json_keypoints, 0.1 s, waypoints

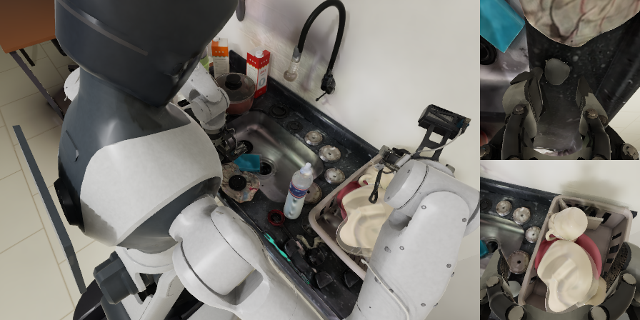R 459 -349 325, 80 23 -56, 27 -96 -1, 121. L 253 148 25, 0 0 -100, -100 -10 0, 37. Camera -55 -353 777, 39 45 -81, 77 -64 1
{"right": {"points": [363.2, -375.9, 391.6, 440.6, -281.0, 325.6, 477.9, -416.5, 324.2]}, "left": {"points": [252.1, 147.9, 145.2, 224.2, 145.0, 25.1, 280.9, 150.5, 25.3]}}

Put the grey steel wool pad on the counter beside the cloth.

{"left": {"points": [257.3, 142.4, 140.7, 228.7, 139.4, 20.7, 286.5, 144.1, 20.8]}}
